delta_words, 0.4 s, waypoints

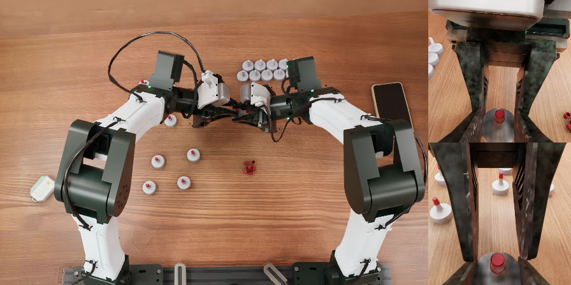R 36 832 358, -88 46 6, 6 -2 100, 32. L 23 800 358, 92 40 1, 1 0 -100, 26. Camera 911, -2 95 32, 100 3 0

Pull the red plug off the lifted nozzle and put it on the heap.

R near 1 tipaway 0 close 12 L right 5 down 4 near 1 tipnear 2 ccw 1 tipleft 1 close 1
